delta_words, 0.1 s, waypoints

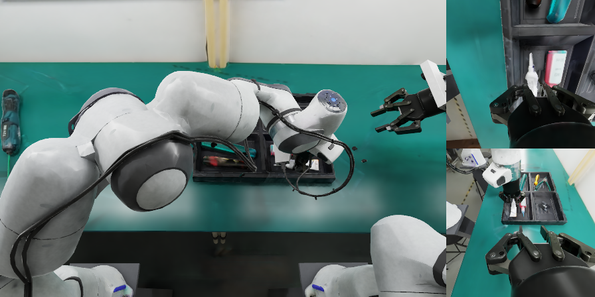R 463 666 450, -71 71 0, 0 0 100, 51. L 248 821 383, 0 100 0, 2 0 100, 27. Camera 847, 1 88 47, 100 -1 0

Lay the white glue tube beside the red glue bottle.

R left 1 away 1 tipaway 0 L tipaway 0 open 14
